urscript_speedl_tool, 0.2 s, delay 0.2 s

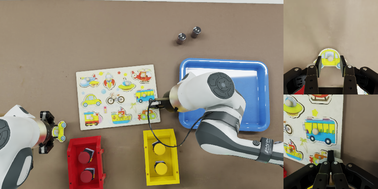R 54 847 74, -42 90 -6, 90 43 9, 2. L -312 835 -18, 0 100 0, -2 0 100, 39. Camera 867, 1 99 14, 100 -1 0

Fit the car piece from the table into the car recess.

speedl(in_tool([0.000, 0.000, 0.000, 0.00, 0.00, 0.00]), a=5) # right
rq_move(252) # right
speedl(in_tool([-0.001, -0.003, 0.018, 0.00, 0.00, 0.00]), a=5) # left
rq_move(143) # left
